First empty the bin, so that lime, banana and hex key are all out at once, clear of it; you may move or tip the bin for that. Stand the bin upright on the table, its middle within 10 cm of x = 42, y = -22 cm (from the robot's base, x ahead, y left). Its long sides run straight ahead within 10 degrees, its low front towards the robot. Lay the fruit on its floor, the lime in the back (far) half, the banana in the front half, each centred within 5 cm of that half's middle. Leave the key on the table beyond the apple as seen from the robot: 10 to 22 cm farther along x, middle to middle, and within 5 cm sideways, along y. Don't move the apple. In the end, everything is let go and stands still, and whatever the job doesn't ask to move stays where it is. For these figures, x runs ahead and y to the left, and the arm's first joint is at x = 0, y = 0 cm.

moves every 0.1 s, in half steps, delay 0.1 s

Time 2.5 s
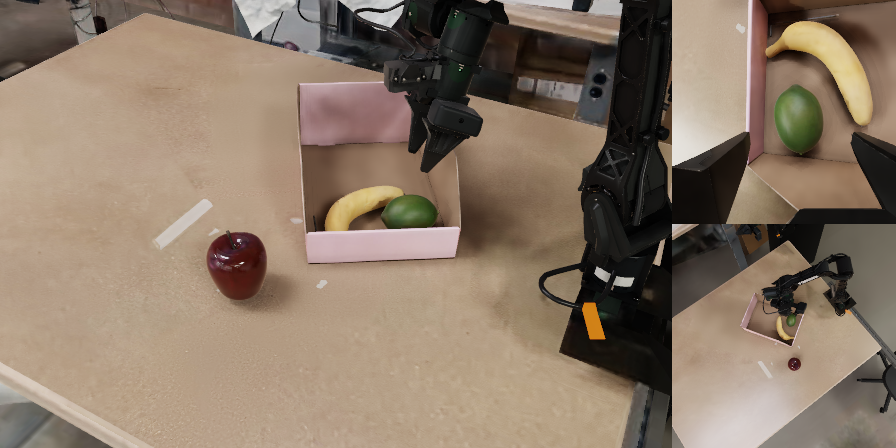C538 R530623441474594477486520597071

R502510505495496491500
R502510505497496492500
R502510505497496492500
R502510505497496492500
R502508505498496495500
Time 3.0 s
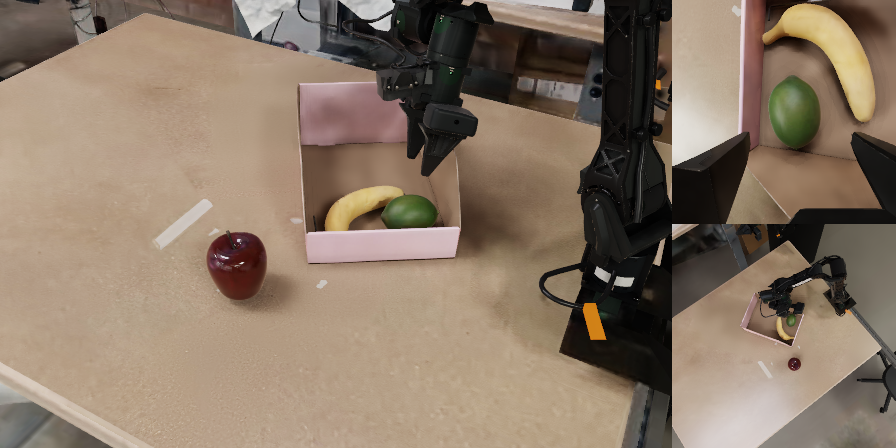C538 R530626443481595473483524596071

R501504503
hold
hold
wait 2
R501516494
R499532488500496500500
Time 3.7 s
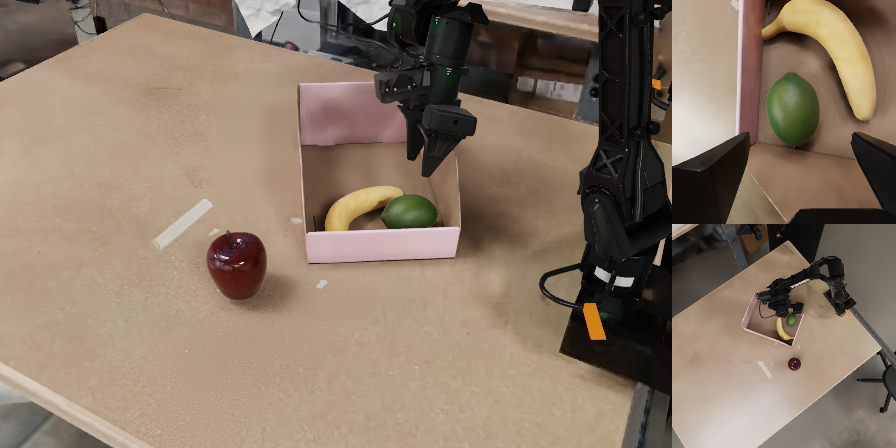C538 R531627442484594472482526595071

R495552482500494500500
R493562481500492500500
R492566479501492498500
R491564481501494498500
R493548486
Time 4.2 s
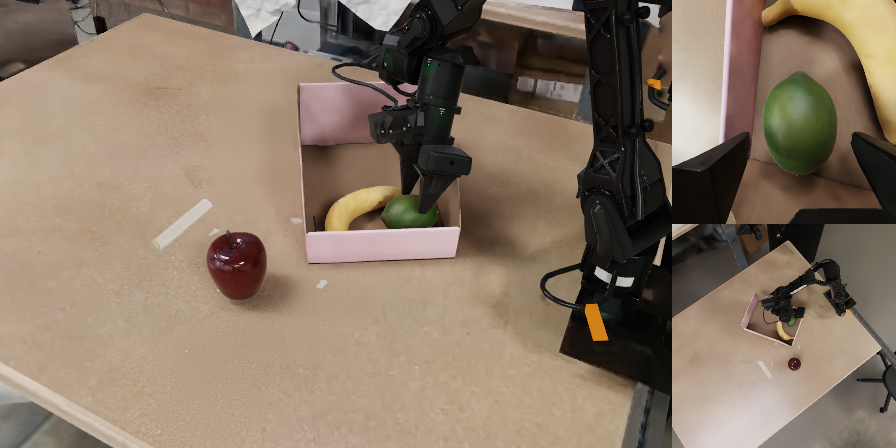C538 R529640438486595471477525594071

R493536490
R498518495500500500474
R499506497500500500474
R500500500499500502484
R500500500499500502488
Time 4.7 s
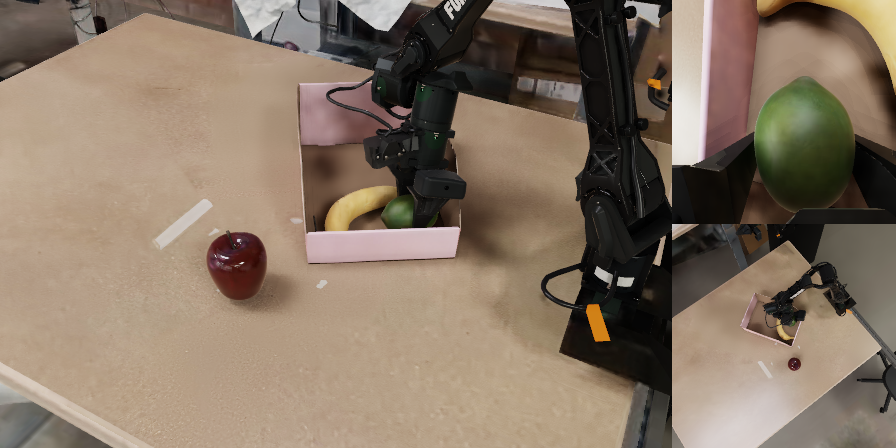C538 R528646436486595471476525594057

R500500500500500500489
R498500499500500500489
R500480500500502500490
R500458500500504500490
R493428490500510500490
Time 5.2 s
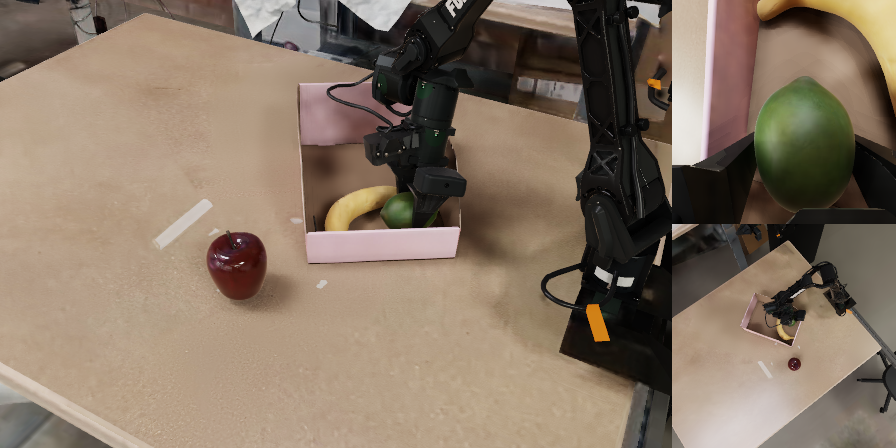C538 R528644436486595472476524594057

R488410483500516500490
R478422475500518500490
R474442466499514502490
R484472477499508502490
R495490491
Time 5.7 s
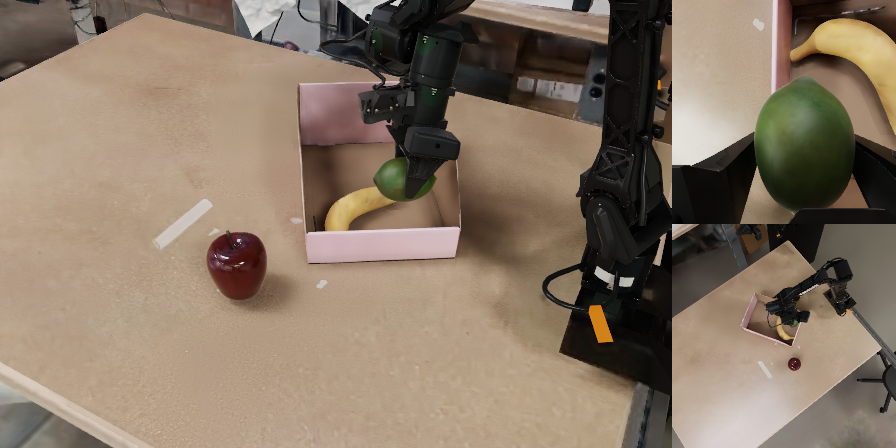C538 R524627431483595473488525596057

hold
hold
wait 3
R493492492
R486482483500502500490
R473488463500508500490
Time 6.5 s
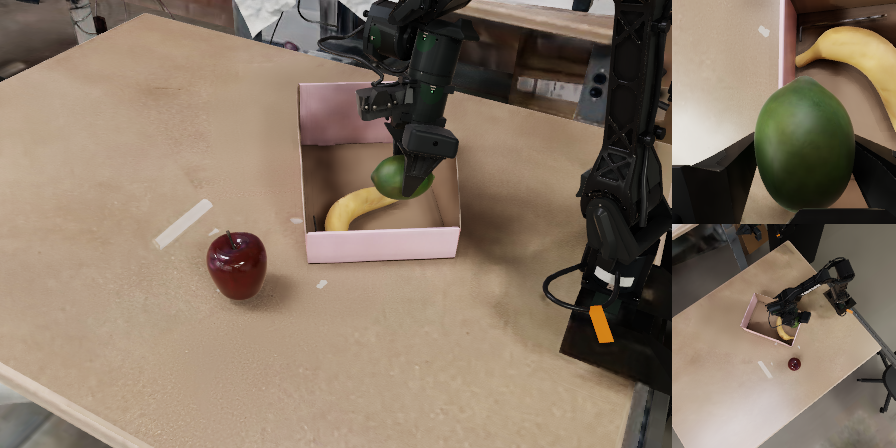C538 R522625429482595474488524596057

R463500450500512500490
R458510442500514500490
R457512445500514500490
R458516443498514499490
R459516446500514500490
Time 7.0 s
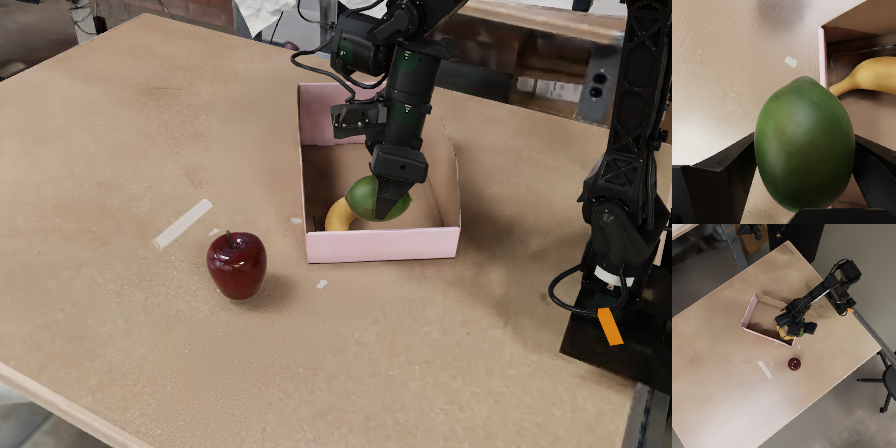C538 R514626417480595475498525597057

R459518444499512502490
R459518446499512502490
R459518444500512500490
R459518444500514500490
R459518446498514499490
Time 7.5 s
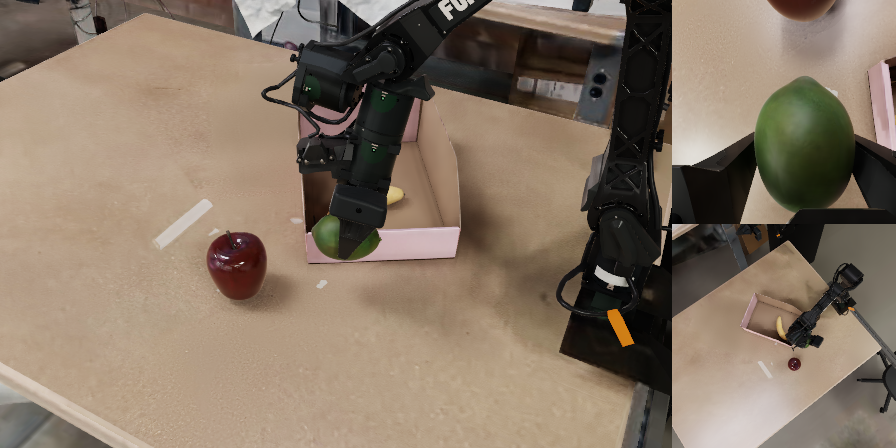C538 R504631404477595478509524597057

R459520446498514499490
R459520446500512500490
R460522447500512500490
R460524447500514500490
R461524450500514500490
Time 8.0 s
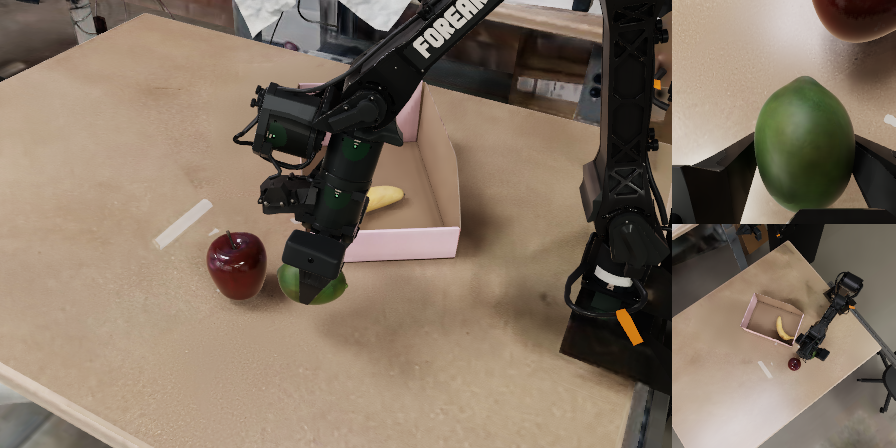C538 R494636390476595481520524595057

R477516468500508500490
R480516476499506502490
R480520476499506502490
R479518473500508500490
R485514480500506500490
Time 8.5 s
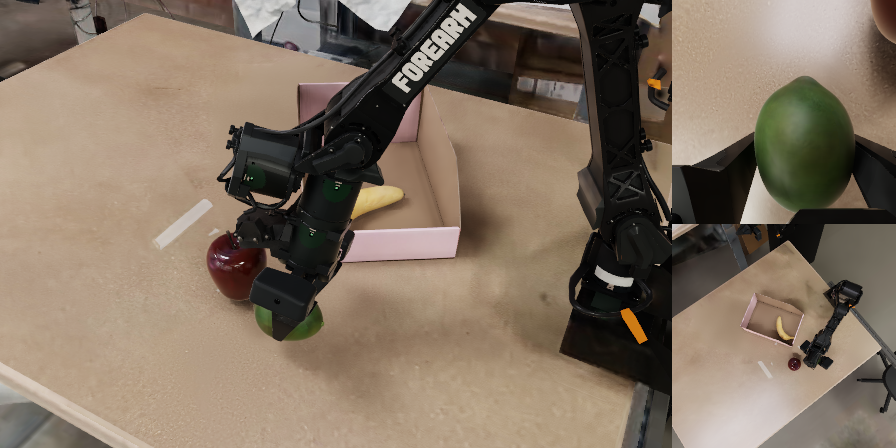C538 R488641381474595482528525593057

R491516487
R494516493
R495516496500502500490
R497512497
R497510497
